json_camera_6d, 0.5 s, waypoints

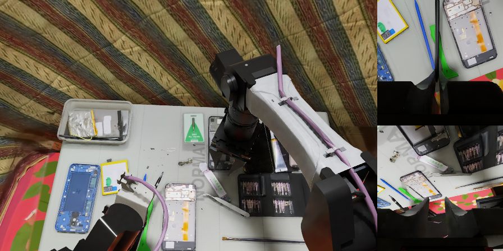R 75 84 719, -6 55 83, 90 40 -20, 27. L -114 217 696, 24 -17 96, 92 36 -17, 5. Camera 784, 1 -46 -89
{"right": {"position": [0.075, 0.084, 0.719], "rotation": [0.442, -0.734, 0.515, 0.895, 0.398, -0.202], "gripper": 0.027}, "left": {"position": [-0.114, 0.217, 0.696], "rotation": [0.312, -0.920, -0.238, 0.920, 0.355, -0.166], "gripper": 0.005}}

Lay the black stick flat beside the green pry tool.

{"right": {"position": [0.085, 0.129, 0.730], "rotation": [-0.516, -0.736, 0.438, 0.856, -0.456, 0.244], "gripper": 0.032}, "left": {"position": [-0.150, 0.249, 0.728], "rotation": [0.170, -0.952, -0.255, 0.978, 0.195, -0.076], "gripper": 0.000}}
